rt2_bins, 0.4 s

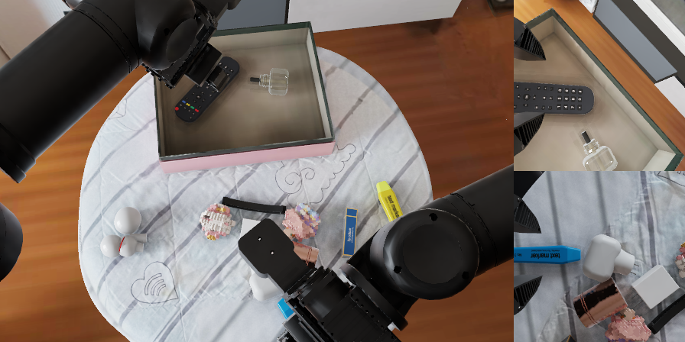R 210 -50 61, 7 5 -100, 54 -84 0, 45. L 629 42 84, 42 -9 -90, -67 -70 -24, 58. Camera 157 28 754, 38 -7 -92, -17 -99 0

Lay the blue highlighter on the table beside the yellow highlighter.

0 128 127 128 128 127 128 134 128 128 136 128 128 128 97
